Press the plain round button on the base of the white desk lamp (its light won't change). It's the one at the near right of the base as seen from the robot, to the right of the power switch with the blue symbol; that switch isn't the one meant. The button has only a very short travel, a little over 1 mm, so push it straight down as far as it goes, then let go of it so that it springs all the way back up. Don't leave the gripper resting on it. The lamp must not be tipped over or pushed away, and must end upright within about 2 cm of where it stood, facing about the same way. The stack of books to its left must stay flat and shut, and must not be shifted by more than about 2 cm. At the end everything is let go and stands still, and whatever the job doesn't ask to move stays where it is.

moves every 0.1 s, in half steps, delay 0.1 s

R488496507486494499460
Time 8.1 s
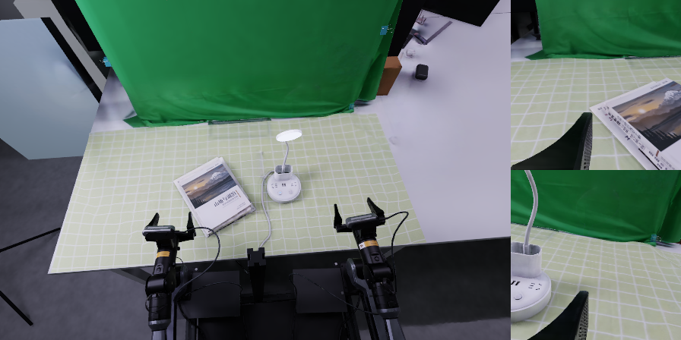C560 R575712341490516598598483513100 L430717334496521598600503504100

R477492515470490500460
R467488524460486500460
R460488530458484500460
R456494534458484498460
R452498538458484496463
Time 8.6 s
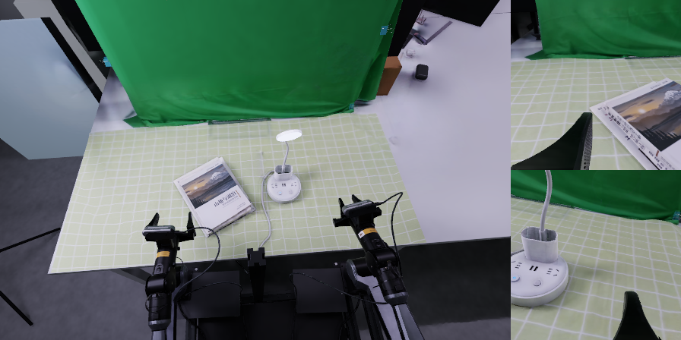C560 R570711345483537591597487523029 L430717334496521598600503504100

R448506541456484496479
R448512543456486494500
R446520545456486490500
R444526547458486490500
R440536545459486488500
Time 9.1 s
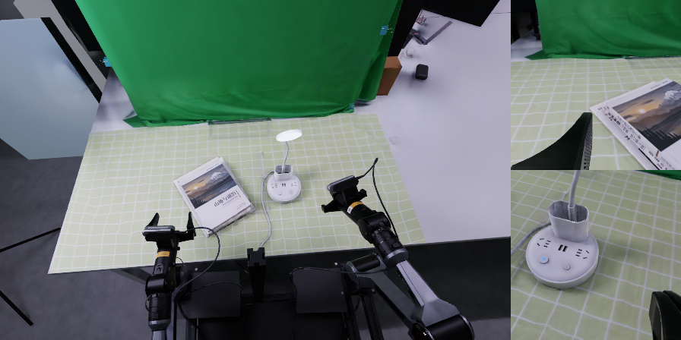C560 R559714353476565572593493537000 L430717334496521598600503504100

R438540543459486488500
R454530530470490491500
R455534526472492491500
R449542523472492491500
R453540524474492493500
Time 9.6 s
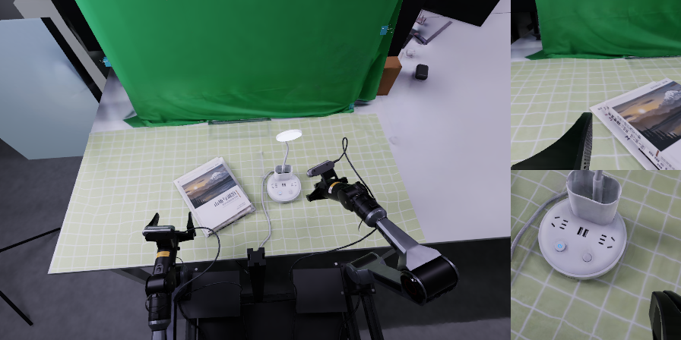C560 R550721360477581553589496545000 L430717334496521598600503504100

R453546520474492491500
R451550518475492489500
R449552515473492489500
R467534510482496491500
R474528507486496493500
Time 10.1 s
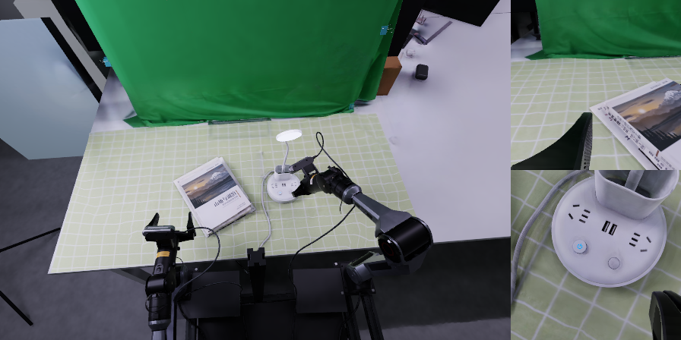C560 R540732364481592535586499551000 L430717334496521598600503504100

R476528505488496493500
R476530505488496493500
R480526503488496493500
R482520501490498496500
R486516501492498496500
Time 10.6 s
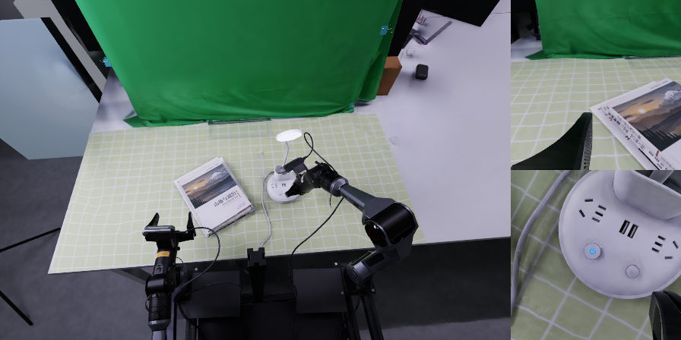C560 R535738365484595526585500553000 L430717334496521598600503504100

R486514501494498496500
R486514501494498496500
R486514501494498496500
R490512501494498496500
R494506502
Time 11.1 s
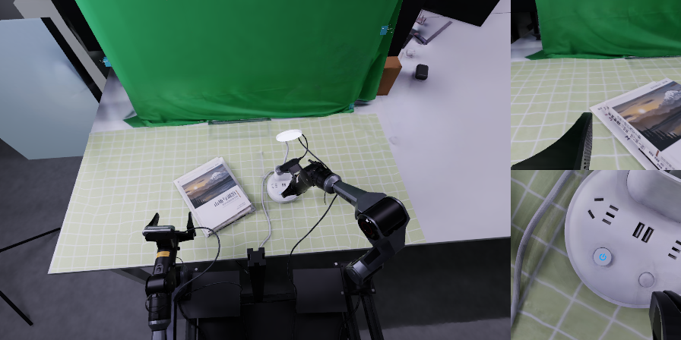C560 R532742366486597521584500554000 L430717334496521598600503504100

R496502502
hold
hold
hold
hold
hold
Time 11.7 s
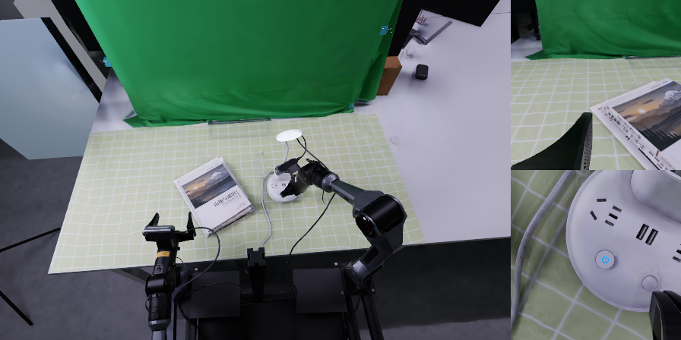C560 R532742366487597520584500554000 L430717334496521598600503504100

hold
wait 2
R500506504
R498510508
R496514510
R496514510
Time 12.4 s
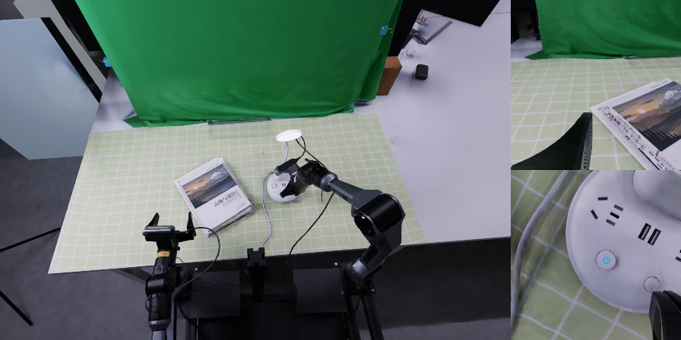C560 R532743366488597519584500555000 L430717334496521598600503504100

R496516510
R496516510
R498514508
R500516504
R502520502
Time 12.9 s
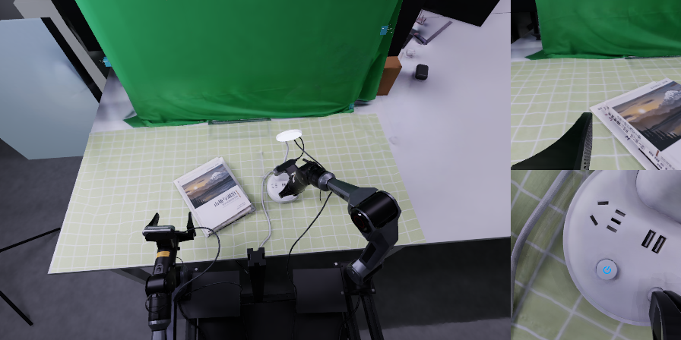C560 R531746367488597519584500555000 L430717334496521598600503504100

R502522500
R502516500
R502512502
R502510500
R502510500
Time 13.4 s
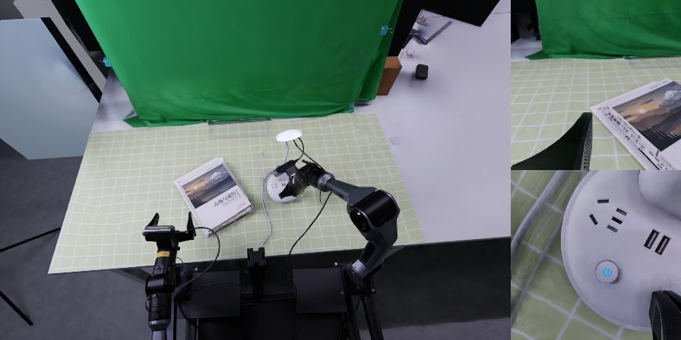C560 R531748367488597519584500555000 L430717334496521598600503504100

R502510502
R502510500
R502510500
R500508500
R500508500
R502508500
R502508500
R502508500
R502508500
R500504500
R500496500
R502482500
R502466500
R506434492
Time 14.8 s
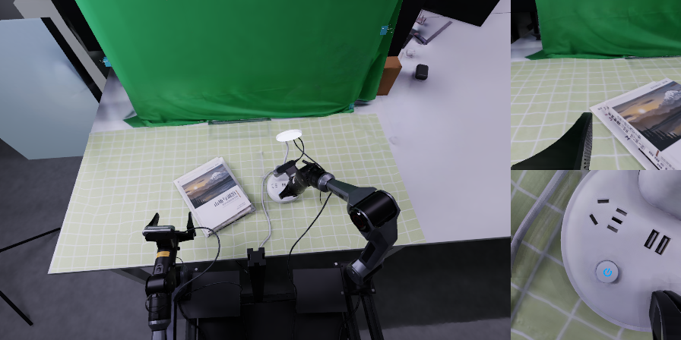C560 R531748367487597520584500555000 L430717334496521598600503504100

R511406485
R526390461502500502540
R541390440500500500540
R541420438500500500540
R537454444498500500540
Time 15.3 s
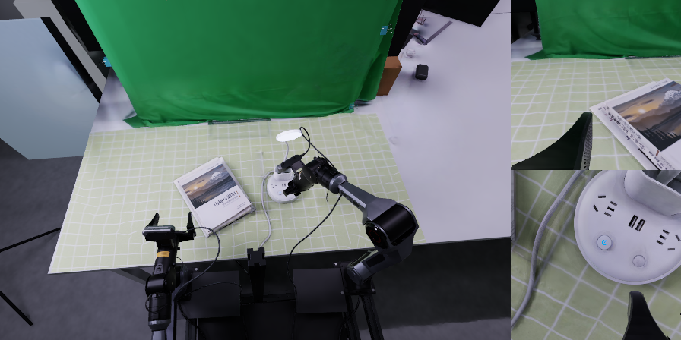C560 R534730362487597521584500555037 L430717334496521598600503504100

R530478455498500500540
R524484463498500500540
R519484471498500500523
R517484475498500500509
R515486477
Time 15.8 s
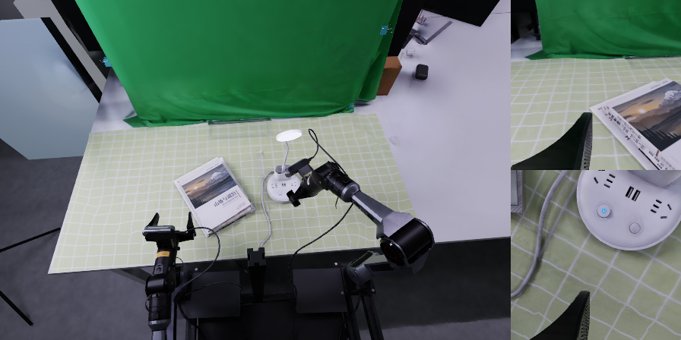C560 R539726355487597521584500555098 L430717334496521598600503504100

R515488477
R515488477
R513488479
R511490483
R509492488
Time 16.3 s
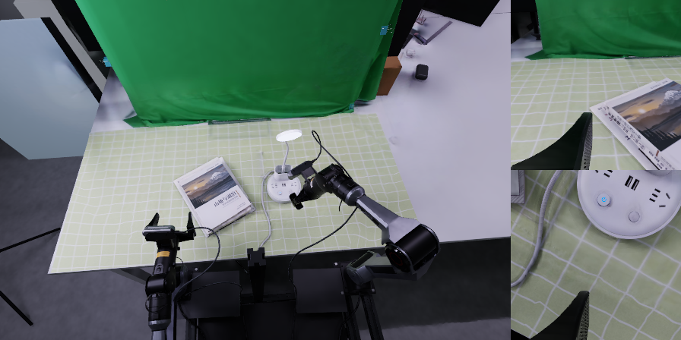C560 R541725352487597521584500555099 L430717334496521598600503504100

R506494490
R506494490
R506494490
R506492492
R504494494
R502496496
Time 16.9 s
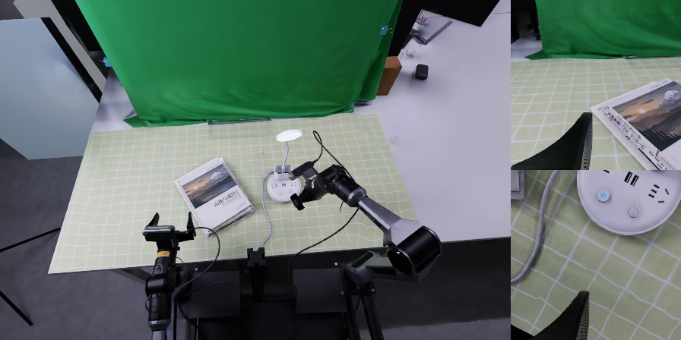C560 R541724351487597520584500555099 L430717334496521598600503504100

hold
hold
hold
hold
hold
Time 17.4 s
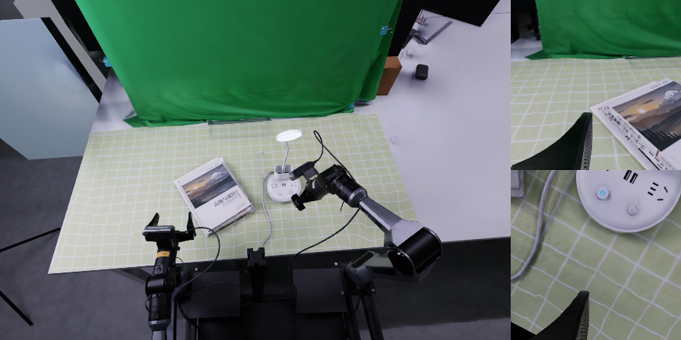C560 R542724351487597520584500555099 L430717334496521598600503504100

hold
hold
hold
hold
hold
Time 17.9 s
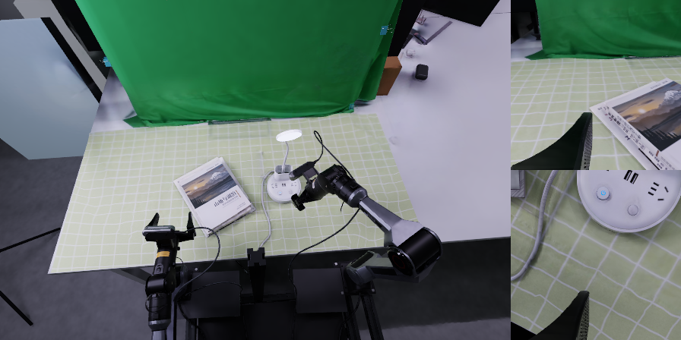C560 R542724351487597520584500555099 L430717334496521598600503504100

hold
hold
hold
hold
hold
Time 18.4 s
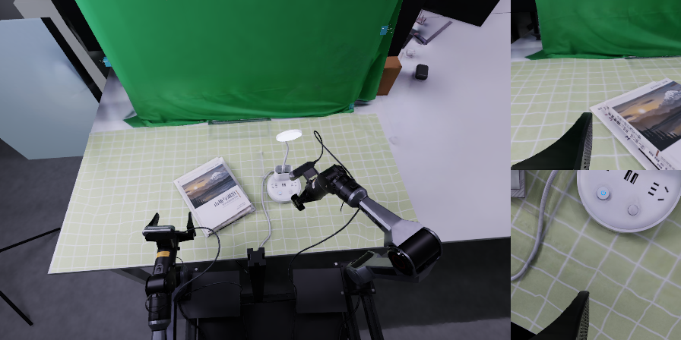C560 R542724351487597520584500555099 L430717334496521598600503504100

done
